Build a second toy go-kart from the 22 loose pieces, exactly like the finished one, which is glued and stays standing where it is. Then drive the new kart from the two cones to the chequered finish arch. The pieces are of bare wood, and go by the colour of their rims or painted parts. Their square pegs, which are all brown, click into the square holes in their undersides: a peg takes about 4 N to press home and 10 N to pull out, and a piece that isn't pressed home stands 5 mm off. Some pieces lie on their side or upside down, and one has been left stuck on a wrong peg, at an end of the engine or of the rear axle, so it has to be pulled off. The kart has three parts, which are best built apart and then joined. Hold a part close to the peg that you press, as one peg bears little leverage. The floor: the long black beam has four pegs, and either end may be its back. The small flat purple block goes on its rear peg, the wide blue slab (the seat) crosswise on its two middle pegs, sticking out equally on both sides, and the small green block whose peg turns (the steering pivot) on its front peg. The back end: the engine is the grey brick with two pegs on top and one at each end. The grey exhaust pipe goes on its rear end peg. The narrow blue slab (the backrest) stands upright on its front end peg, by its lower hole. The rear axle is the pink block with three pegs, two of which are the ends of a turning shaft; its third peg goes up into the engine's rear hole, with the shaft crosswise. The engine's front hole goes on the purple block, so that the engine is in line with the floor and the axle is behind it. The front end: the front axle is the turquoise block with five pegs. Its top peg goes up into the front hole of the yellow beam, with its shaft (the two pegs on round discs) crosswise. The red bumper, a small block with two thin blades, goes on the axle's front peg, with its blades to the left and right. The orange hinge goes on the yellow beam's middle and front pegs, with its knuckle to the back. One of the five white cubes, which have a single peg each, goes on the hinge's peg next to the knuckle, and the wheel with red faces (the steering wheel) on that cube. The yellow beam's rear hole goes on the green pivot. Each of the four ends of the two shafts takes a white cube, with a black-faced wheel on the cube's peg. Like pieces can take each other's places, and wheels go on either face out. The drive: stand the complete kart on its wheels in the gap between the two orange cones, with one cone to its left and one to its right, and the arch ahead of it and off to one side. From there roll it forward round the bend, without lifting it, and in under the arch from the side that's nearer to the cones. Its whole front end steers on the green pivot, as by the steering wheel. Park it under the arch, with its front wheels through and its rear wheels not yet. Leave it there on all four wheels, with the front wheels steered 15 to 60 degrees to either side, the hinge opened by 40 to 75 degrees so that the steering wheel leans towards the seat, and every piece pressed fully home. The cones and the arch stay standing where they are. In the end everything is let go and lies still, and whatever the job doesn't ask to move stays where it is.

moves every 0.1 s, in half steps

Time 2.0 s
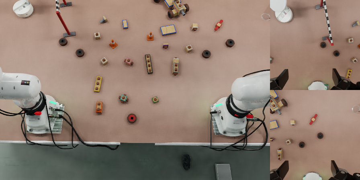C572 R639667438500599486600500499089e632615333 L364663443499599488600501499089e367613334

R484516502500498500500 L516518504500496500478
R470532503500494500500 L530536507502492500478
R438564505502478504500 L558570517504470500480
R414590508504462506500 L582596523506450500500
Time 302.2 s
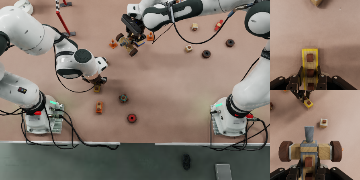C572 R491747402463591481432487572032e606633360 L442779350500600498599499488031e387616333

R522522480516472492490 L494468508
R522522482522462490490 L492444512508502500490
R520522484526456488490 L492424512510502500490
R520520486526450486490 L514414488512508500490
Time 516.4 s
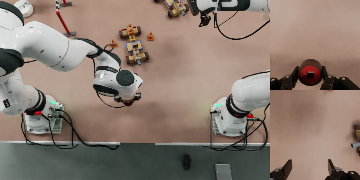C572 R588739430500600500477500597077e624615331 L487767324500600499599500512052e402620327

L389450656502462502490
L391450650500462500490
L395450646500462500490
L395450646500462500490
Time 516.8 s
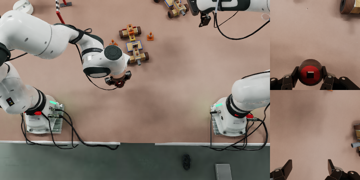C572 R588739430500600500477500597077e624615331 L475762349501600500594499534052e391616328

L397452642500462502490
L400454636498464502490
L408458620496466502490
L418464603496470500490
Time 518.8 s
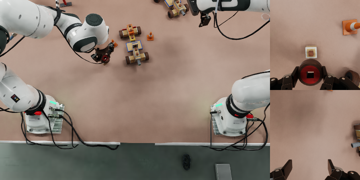C572 R588739430500600500477500597077e624615331 L454763383500600500580500560052e386615334

L500496494
L500494496
L500494498
L498494500
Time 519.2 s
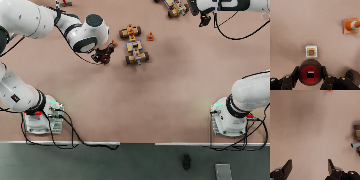C572 R588739430500600500477500597077e624615331 L454763383500600500580500560052e386615334

L498494500
L498494500
L498496498
L498496498
hold
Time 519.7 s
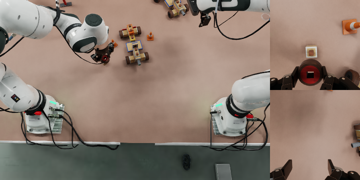C572 R588739430500600500477500597077e624615331 L454762383500600500580500560052e385615333

hold
hold
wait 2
L492506508498498500490
L484512520498496500490
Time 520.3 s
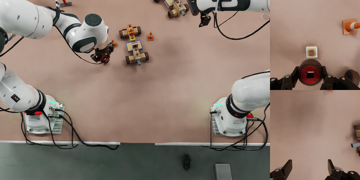C572 R588739430500600500477500597077e624615331 L454762383500600500580500560052e385615333

L477516530
L475522538500496500490
L483530530
L492540520
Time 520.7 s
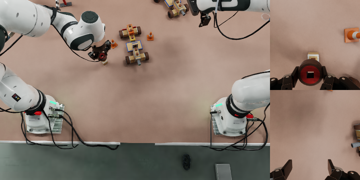C572 R588739430500600500477500597077e624615331 L450763387500600500578500562052e384615334

L502544512
L506548508
L506544510
L506540510
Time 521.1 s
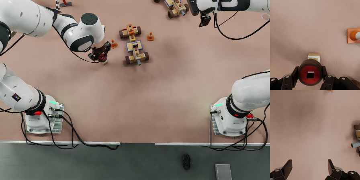C572 R588739430500600500477500597077e624615331 L449766387501600500578500562052e386616336

L506532512
L506528514
L506524514
L506524514
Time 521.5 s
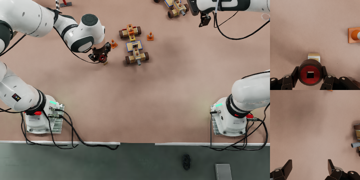C572 R588739430500600500477500597077e624615331 L449767386501600499578500562052e387616337

L504524514
L504524514
L504526514
L504526514
L506524512
L508518510
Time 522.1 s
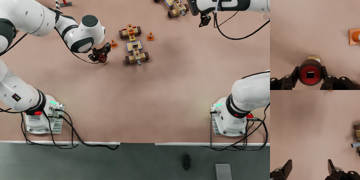C572 R588739430500600500477500597077e624615331 L449770388500600500579500561052e388617339

L510510506
L510502504
L506498500
L502496498
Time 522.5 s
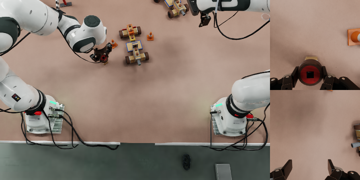C572 R588739430500600500477500597077e624615331 L450771388500600500579500562052e390618341

L498496498
L496498498
L496498500
L496498498
L496500498
L496500498
L496500498
L496502498
L496502498
L496502498
L498502498
L498502498
L498502498
L500504500
hold
L502504500
L502504502
L502506502
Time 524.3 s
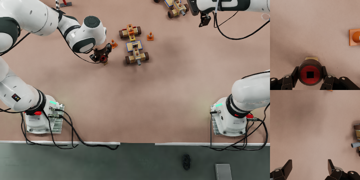C572 R588739430500600500477500597077e624615331 L450772388500600500578500562051e390618341

L502508502
L502510502
L502508502
L504508502
L504508502
L504508502
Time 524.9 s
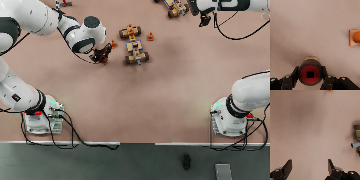C572 R588739430500600500477500597077e624615331 L450772388500600500578500562051e390619341

L504508502
L504506502
L502504502
hold
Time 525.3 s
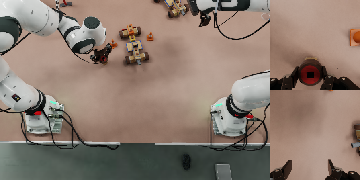C572 R588739430500600500477500597077e624615331 L450773388500600500578500562051e390619342

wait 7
L502506502
L502510500
L502514500
L502518500
L500520500
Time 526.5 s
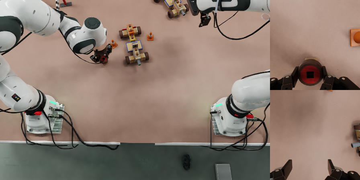C572 R588739430500600500477500597077e624615331 L450774388500600500579500562052e391619342

L500520500
L500520500
L500520500
L500520500
L500520500
L500520500
L500520500
L500520500
L500520500
L500512500
L500506500
L500502500
L500500498
L500482500
L500464500
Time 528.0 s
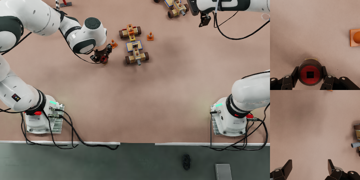C572 R588739430500600500477500597077e624615331 L450774389500600501579500562052e391619342

L506432504
L508402506498502500490
L534380527498512500490
L561370545498522500490
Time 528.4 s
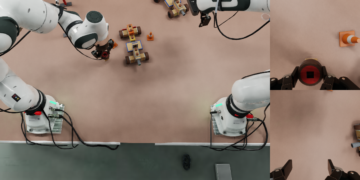C572 R588739430500600500477500597077e624615331 L454765393499600501580500561052e389618340

L587374562498530498490
L603384572496534498490
L613396578494536498490
L619408580492538500490
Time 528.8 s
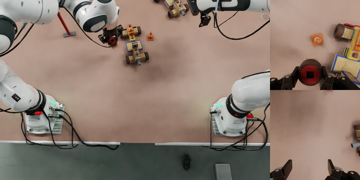C572 R588739430500600500477500597077e624615331 L468748406499600504588499548052e390618340

L619422580492536500490
L617430578492536500490
L605440568492532500490
L595444560492530500490
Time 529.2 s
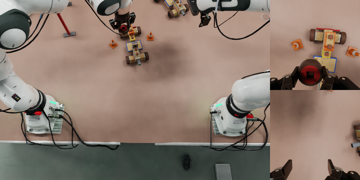C572 R588739430500600500477500597077e624615331 L483738419500600503594499534052e397624348

L577458549492524500490
L565468539494520500490
L544496521494516500490
L528518507496512500490
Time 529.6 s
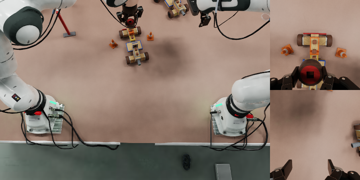C572 R588739430500600500477500597077e624615331 L492737426500600502596499528052e403630354

L516522494496510500490
L512518490496510500490
L512500490498508498490
L512484490498508498490
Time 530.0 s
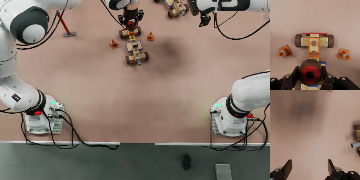C572 R588739430500600500477500597077e624615331 L492744427498600501596501528052e405633357

L512476490498508496490
L512472490498508496490
L510474490498508496490
L510474488498508496490
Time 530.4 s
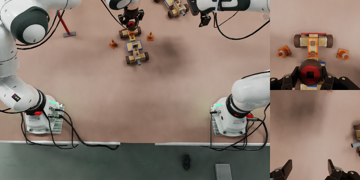C572 R588739430500600500477500597077e624615331 L493743427499600501596501527052e405633357

L506476488498506498490
L500482490
L494486490
L490490492
